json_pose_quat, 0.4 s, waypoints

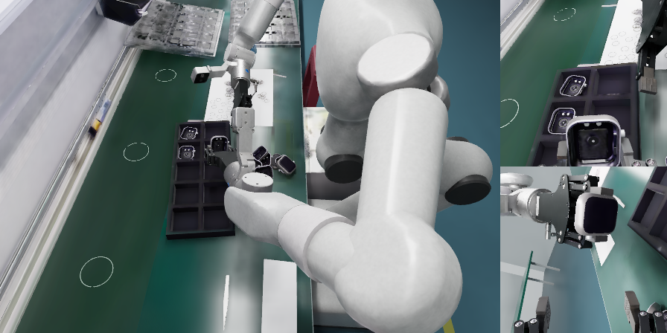R 279 -29 151, -10 99 -10, 42 -5 -90, 64. L 321 80 147, 40 -83 -39, -91 -33 -24, 43. Camera 199 689 818, 5 -64 -77, -100 -8 0
{"right": {"position": [0.279, -0.029, 0.151], "rotation": [0.661, -0.716, -0.194, -0.109], "gripper": 0.064}, "left": {"position": [0.321, 0.080, 0.147], "rotation": [0.228, 0.642, -0.532, 0.502], "gripper": 0.043}}

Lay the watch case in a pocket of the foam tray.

{"right": {"position": [0.264, -0.009, 0.137], "rotation": [0.532, -0.751, -0.382, -0.080], "gripper": 0.065}, "left": {"position": [0.354, 0.134, 0.126], "rotation": [0.150, 0.713, -0.599, 0.333], "gripper": 0.029}}
